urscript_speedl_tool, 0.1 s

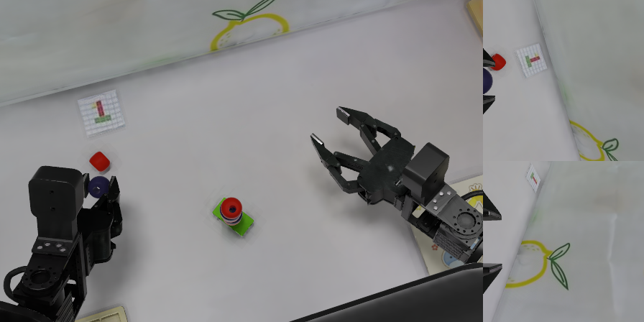R 123 804 202, -70 26 67, 69 0 72, 46. L -191 796 119, 7 70 71, 99 2 -11, 29. Camera 928, 0 98 19, 100 0 0

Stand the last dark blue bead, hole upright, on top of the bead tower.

speedl(in_tool([0.000, 0.000, 0.000, 0.00, 0.00, 0.00]), a=5) # right
rq_move(144) # right
speedl(in_tool([0.027, 0.235, -0.092, 0.04, -0.52, -0.08]), a=5) # left
rq_move(255) # left
